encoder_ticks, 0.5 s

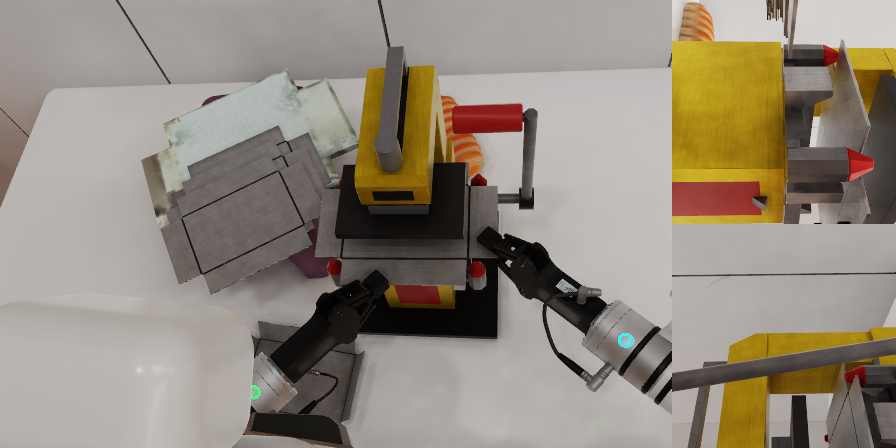R joints 10 88 -150 -46 23 -75 113, 349 -172 186, 64 77 1, 1 0 -100, 2. L joints 20 -123 -37 -78 6 -33 88, 297 -59 185, 74 -67 1, -1 1 100, 2. Camera -1 -197 859, 46 24 -85, 12 -97 -21
2161,3048,338,1528,2313,1198,3330,2,2275,654,1626,1163,2120,1675,3049,2

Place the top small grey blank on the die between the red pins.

2167,3067,336,1563,2311,1186,3335,0,2265,646,1619,1195,2118,1653,3049,0
